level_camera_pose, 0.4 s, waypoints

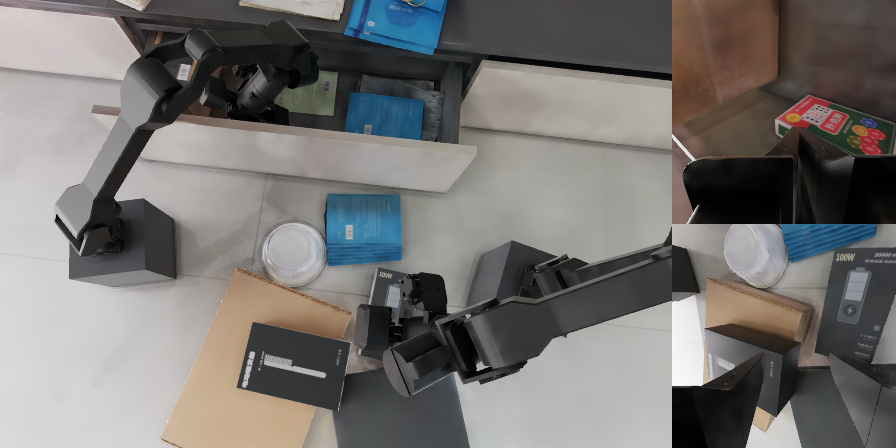R 92 719 2, -42 90 11, 90 43 -7, 49. L -215 843 417, -62 76 -18, 78 62 -7, 0. Camera 970, 1 97 23, 100 -1 0
R523680250458590511590543493049 L446711354438576482578562493000

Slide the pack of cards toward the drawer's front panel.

R523680251458590511590543493050 L456711353446582481584554492000
